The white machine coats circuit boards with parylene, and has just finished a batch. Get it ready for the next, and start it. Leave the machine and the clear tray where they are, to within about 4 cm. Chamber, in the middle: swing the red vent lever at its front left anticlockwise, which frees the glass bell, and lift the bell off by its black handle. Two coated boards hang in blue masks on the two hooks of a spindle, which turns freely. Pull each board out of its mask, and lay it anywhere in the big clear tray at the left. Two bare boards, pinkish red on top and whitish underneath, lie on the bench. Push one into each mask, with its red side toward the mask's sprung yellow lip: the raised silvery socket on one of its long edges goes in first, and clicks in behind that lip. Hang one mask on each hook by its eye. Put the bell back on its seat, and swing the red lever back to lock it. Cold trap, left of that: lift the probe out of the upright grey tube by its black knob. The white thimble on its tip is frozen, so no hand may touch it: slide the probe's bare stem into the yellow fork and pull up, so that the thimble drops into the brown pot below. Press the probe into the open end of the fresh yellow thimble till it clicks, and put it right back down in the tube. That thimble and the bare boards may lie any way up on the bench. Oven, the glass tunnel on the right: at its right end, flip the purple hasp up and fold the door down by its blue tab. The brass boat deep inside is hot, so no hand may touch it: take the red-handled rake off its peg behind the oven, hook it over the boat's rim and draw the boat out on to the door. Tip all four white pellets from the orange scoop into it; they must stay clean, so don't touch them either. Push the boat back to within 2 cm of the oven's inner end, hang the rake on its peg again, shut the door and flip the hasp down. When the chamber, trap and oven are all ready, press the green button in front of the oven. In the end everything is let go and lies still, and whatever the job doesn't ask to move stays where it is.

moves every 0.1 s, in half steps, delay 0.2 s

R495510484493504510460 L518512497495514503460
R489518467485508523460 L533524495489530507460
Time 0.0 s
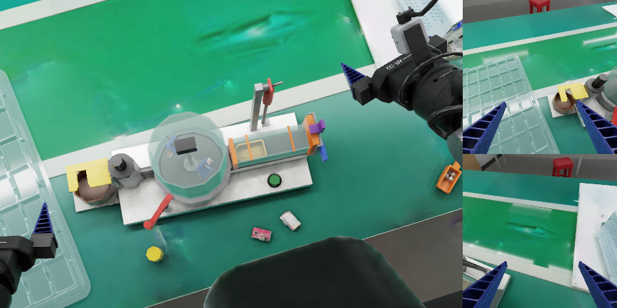C577 R551723351455558568584503554104e614696249 L409720283496554584600499505103e425697164

R479538433470518543460 L560546489481556515460
R469550409458526560460 L584562486475578520460
R469556403456526562460 L591570484471584518460
R475550411460524557460 L593570483471584520467
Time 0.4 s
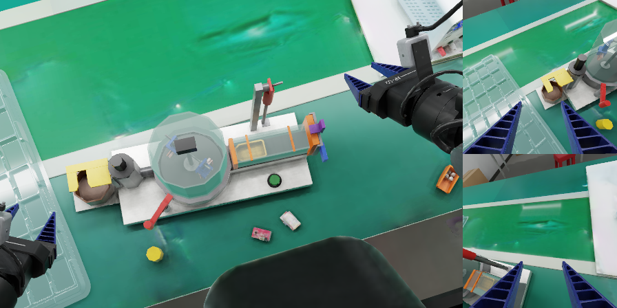C577 R547729341447557563584532543050e611699241 L419726281518563576596506472050e416692167

R483536438471516539475 L593568485471586520483
R495526463482512524493 L595568485471588520495
R496512484493506510500 L576568490478570516500
R500508494 L564566495484552512500
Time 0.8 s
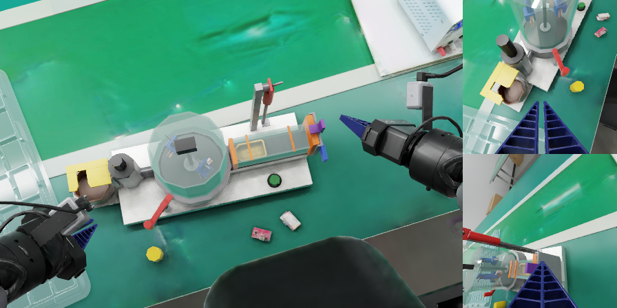C577 R542737325436551557571568519000e605703225 L439741277545581538559505419009e401686186

L540558500492526506500
L521544506498506501500
L506526500
L504508499e496494501
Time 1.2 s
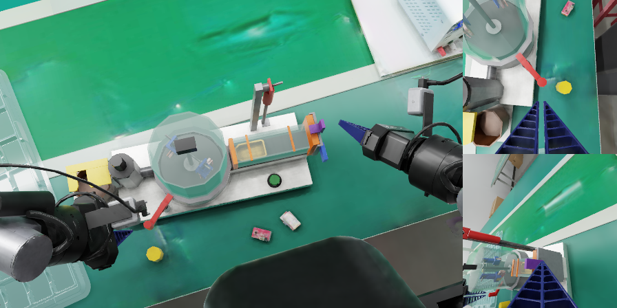C577 R542738324435550558569570516000e604703222 L450754277547587516532500405009e401690204

Le494492500
hold
hold
hold
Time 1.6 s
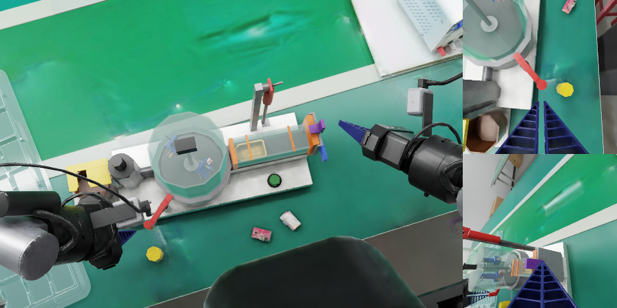C577 R541738323435550557569570516000e604703222 L451756277547587516531500405009e401691205

R483500495 L512504502
R465500491 L527508506
R455490488 L542506498504488493500
R457482491 L548500487507478485500
R457484491 L552498489505476483500
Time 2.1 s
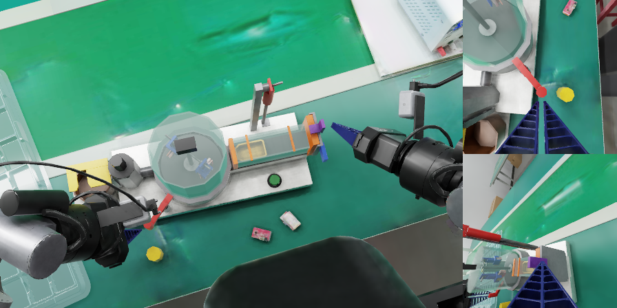C577 R537739322436551558570570515000e602705222 L454757277547586517533500406009e402692205

R454490488 L552498499507474483500
R460498488 L545496510509476486500
R467502490 L537496516508478488500
R481502494 L528496517507484490500
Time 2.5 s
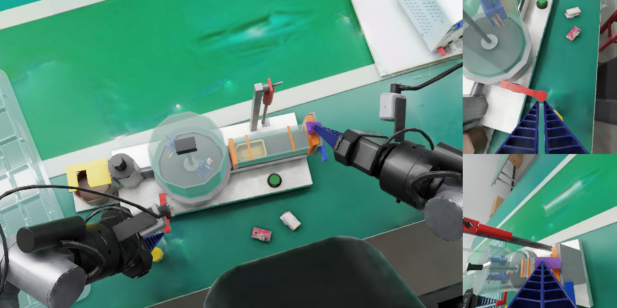C577 R529737321436550558570570516000e598707222 L464757276552580530549500413009e406697196

R490500497 L521496515507488492500
R510490488500500500523 L510496509504492495500
R521480479500500500523 L503496505
R542504465503500482516 L494482498
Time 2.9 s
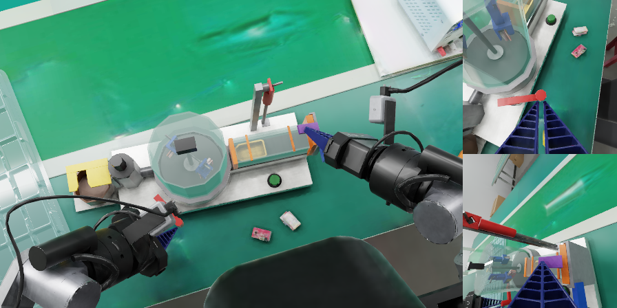C577 R526737319435550557569571516004e597708221 L469757278553575539558500419009e410700192

R552532453507500469500 L486470491500500500500
R544542453506498468500 L486460491500498500500
R533544460505500470500 L491454495500494500500
R505538489503500484500 L477496480506476495534
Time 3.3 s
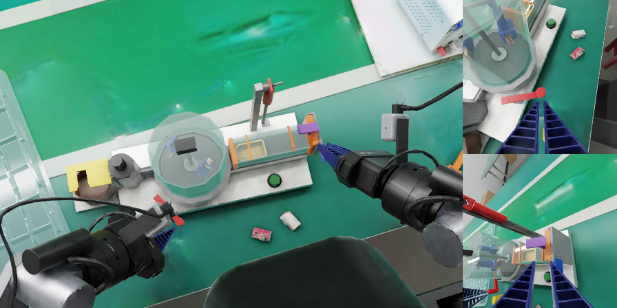C577 R535740312443557559579559518023e599704213 L468753278554575539559500419009e410698189

R479532513501500496500 L461538463511460493534
R497524522500500506500 L456564432512450489520
R518516516497498516500e540484521 L456560424517446484500
R555526519494500521500e566464522 L466552435508458488500
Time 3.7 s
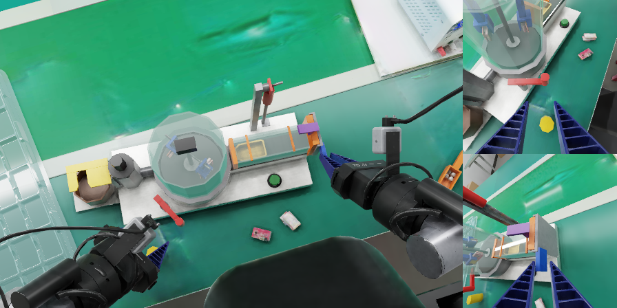C577 R536747311449561560584551519023e597703210 L462754273547570555575502433040e414695175

R568536517492502527500 L475538459502474492500
R573558516490504526500 L491514487503490497500
R559566512489504528500 L499510491
R541568510490504526500
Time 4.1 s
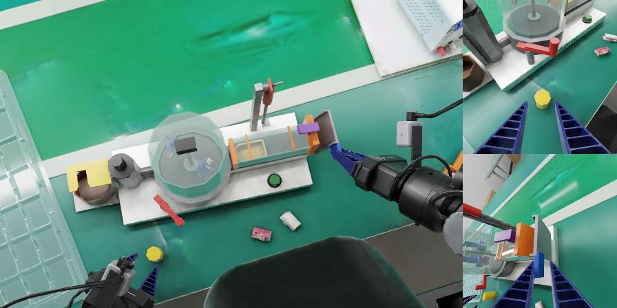C577 R543751314436551557571568519024e606699214 L456763263536562570589500455041e426689156

R527566508492504527500
R513548506495502517500
R509534505496502505500
R505512506
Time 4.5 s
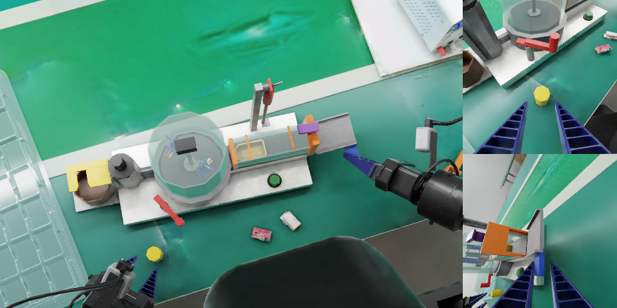C577 R549764315427542555557581514024e604703219 L456763262535562570589499455041e427689155

R505504504
R516490495
R527476487
R535462481493504502500
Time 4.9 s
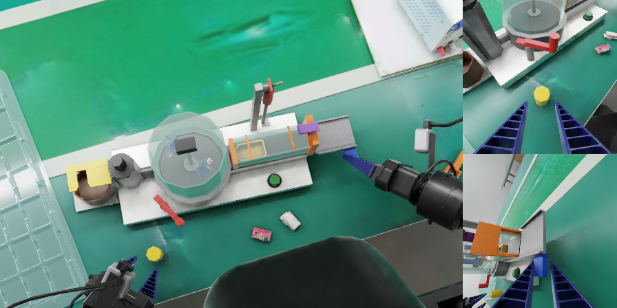C577 R550767315427541555555582513024e603704221 L456763263535562570589500455041e427689155

R537452480484504505500
R521436498464508510514
R503444509464508510514
R491432514457506512508
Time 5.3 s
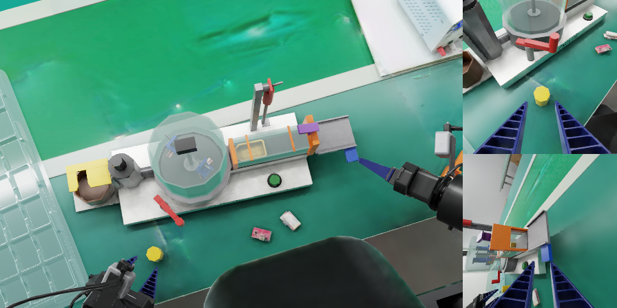C577 R556759311427544552552585501027e608698218 L456763263535562570589500455041e427689155

R495450509461508511500
R486434519456508514500
R488448513459508512500
R483426522450508514500
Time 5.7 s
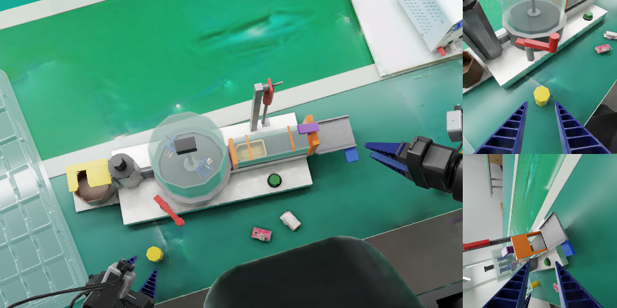C577 R555747314426553542543585469038e619688227 L456763263535562570589500455041e427689155

R456418526424516523500
R431416542424516523500
R404438540424514523500
R388448545426514521500
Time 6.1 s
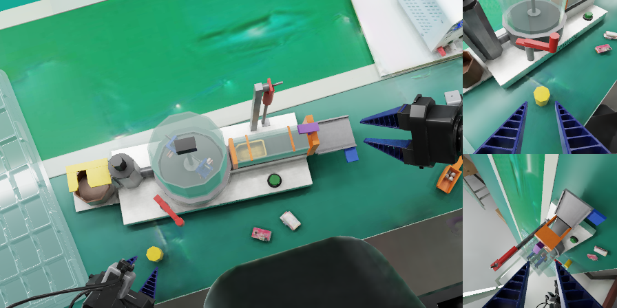C577 R548731318421557523525564427038e625678245 L456763263535562570589500455041e427689155

R387454543431514521500
R393456542435512520500
R424468531455508516500
R454480521474504509500
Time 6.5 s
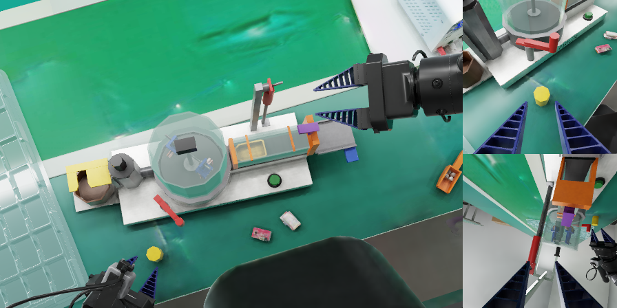C577 R525720327414550502508517402038e618678268 L456763263535562570589500455041e427689155

R481492509486502504500
R493496502
hold
hold
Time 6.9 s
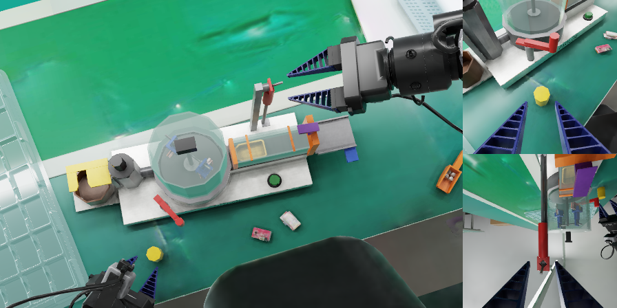C577 R517717330411545496504500400038e611681276 L456763263535562570589500455041e427690156

R482510499 L505518512
R463520499 L511538524
R455520497 L513546527
R457518497 L513544525
R475510499500500500462 L506524514500500500460
